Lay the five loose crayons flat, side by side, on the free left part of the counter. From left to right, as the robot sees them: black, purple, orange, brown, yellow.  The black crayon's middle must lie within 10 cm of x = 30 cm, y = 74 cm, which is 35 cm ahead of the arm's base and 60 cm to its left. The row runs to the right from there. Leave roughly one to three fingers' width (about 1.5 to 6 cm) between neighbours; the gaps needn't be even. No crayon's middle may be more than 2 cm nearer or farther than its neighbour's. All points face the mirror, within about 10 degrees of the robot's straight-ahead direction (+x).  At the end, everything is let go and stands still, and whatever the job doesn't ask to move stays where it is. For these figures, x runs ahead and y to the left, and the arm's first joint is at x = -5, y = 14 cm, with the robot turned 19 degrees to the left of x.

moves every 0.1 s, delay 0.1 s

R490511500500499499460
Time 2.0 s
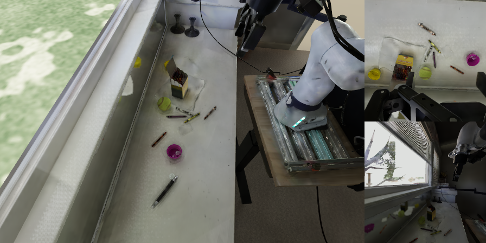C558 R539585366480598504488502401088e671527370

R481523501500499498460
R479524501500498498460
R474530501499498497463
R470533502499498497474
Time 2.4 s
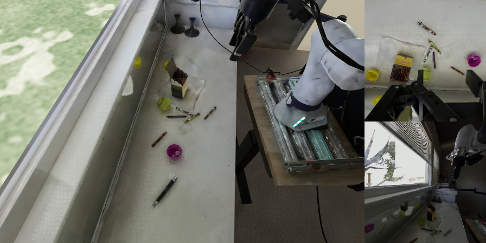C558 R535590366481598504489502401059e667524370

R467536503499497497484
R475527503500497497494
R474529503500497497500
R472530503500497498500
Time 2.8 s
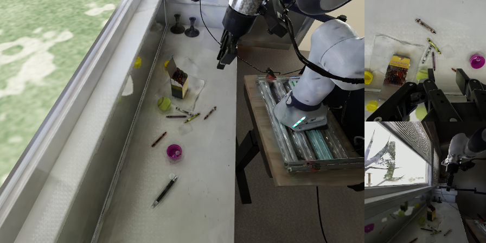C558 R528600366484599503489501401037e657518370

R468533504500497498500
R475525504500497498500
R474528504500497498500
R471529504500497498500
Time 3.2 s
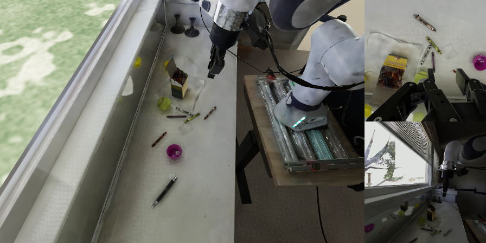C558 R522609366487599502491501400037e647514370

R467532504500497498500
R473524504500497498500
R471527505500497497500
R470529505500497498500
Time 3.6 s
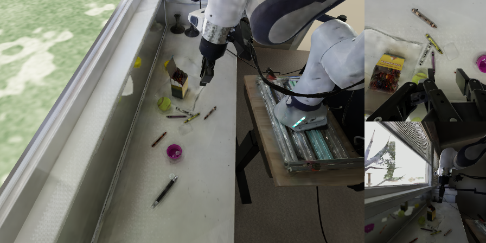C558 R516619366489599501492500400037e635511370

R467534505500496498500
R473527504500497498500
R472530504500497498500
R471532504500497498500
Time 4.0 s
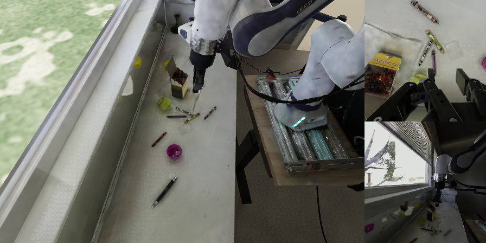C558 R511628367491600501493500400037e623510370

R468536504500497498500
R474528504500497498500
R473531504500497498500
R473534504500497498500
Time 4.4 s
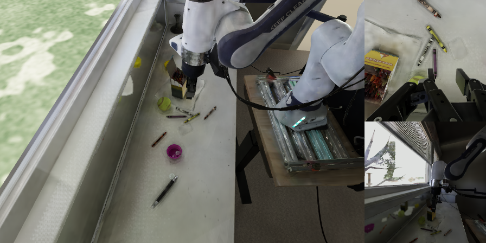C558 R505638367493600501495500400037e610511370

R471538504500497498500
R476530503500497498500
R477532503500497498500
R478531503500497499500
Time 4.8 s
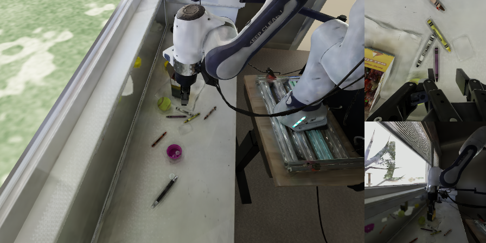C558 R501648367496600501496500400037e599514369

R479530504500497499500
R481528504
R483519504
R485515504500498499500
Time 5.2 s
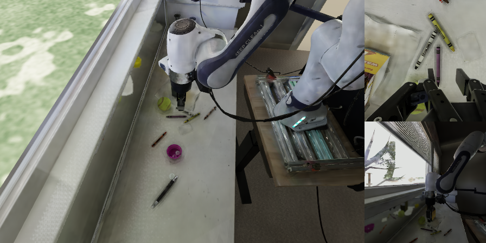C558 R498657367498600501498501400037e590517369

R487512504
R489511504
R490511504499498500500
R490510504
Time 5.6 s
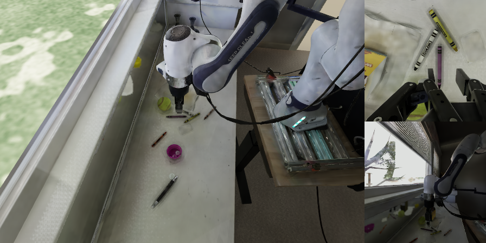C558 R496661367499600501498501400037e585519369

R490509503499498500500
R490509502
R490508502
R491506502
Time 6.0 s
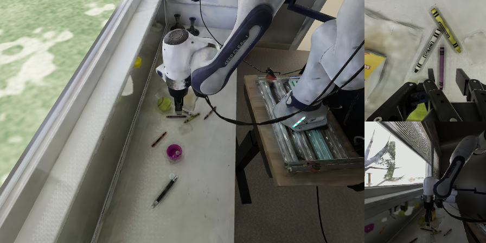C558 R496664368500600501499501400037e583520369

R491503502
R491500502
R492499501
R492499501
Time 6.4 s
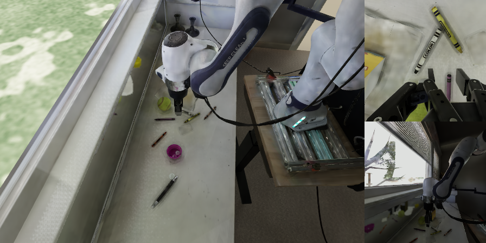C558 R496666368501600501499501400037e581521369

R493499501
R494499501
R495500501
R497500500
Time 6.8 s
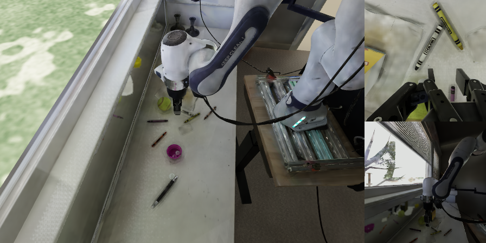C558 R494665368500600500500500400037e581521369

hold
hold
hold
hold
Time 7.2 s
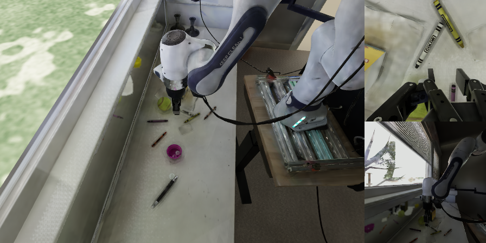C558 R494665368500600500500500400037e581521369

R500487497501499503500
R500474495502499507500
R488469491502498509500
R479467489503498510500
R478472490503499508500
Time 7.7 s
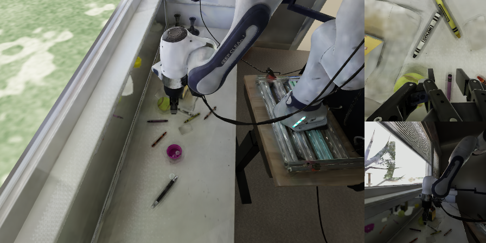C558 R489661367494600500501500400037e582521369

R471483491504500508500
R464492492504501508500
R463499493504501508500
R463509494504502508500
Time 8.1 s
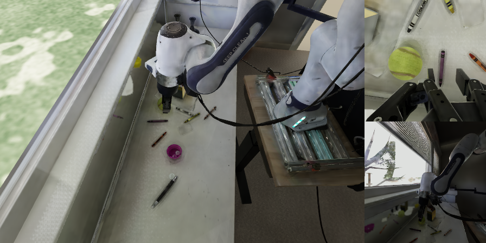C558 R480655363484599501503501400037e582520368

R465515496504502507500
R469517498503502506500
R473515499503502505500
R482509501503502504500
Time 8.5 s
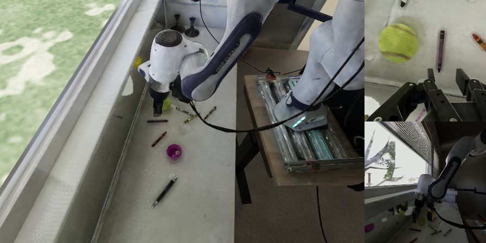C558 R471658361478597502503503400037e576524367

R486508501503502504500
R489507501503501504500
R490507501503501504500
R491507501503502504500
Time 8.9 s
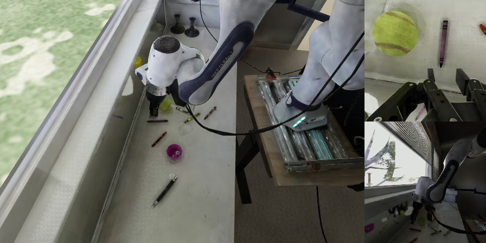C558 R467661362474596503503504400037e572527366

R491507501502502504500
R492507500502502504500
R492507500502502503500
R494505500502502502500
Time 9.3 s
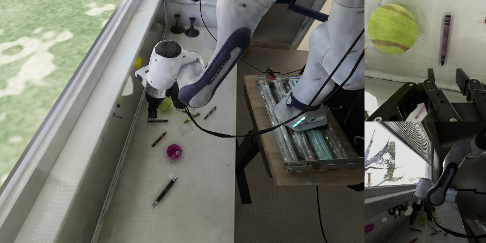C558 R465663362471596504503505400037e570528366

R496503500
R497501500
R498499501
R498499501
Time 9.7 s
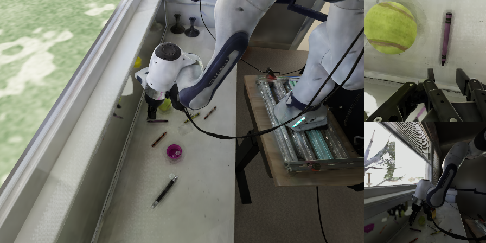C558 R464665362470595504503505400037e569530365

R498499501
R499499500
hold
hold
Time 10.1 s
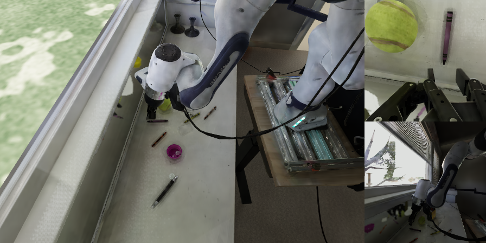C558 R463664362469595505502506400037e569530365

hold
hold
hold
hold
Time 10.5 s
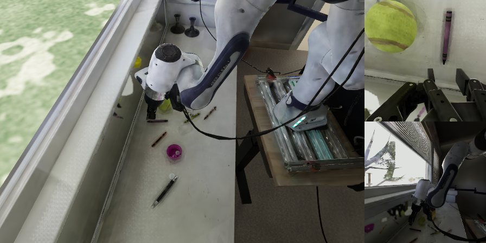C558 R463664362469595506501507400037e569530364

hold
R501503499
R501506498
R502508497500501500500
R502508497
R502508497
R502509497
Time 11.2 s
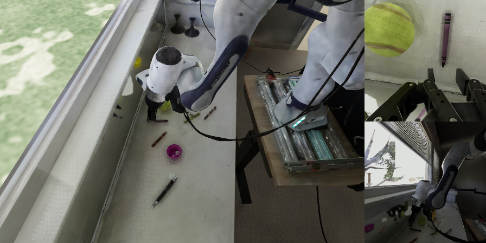C558 R464666361469595506501507400037e568530364

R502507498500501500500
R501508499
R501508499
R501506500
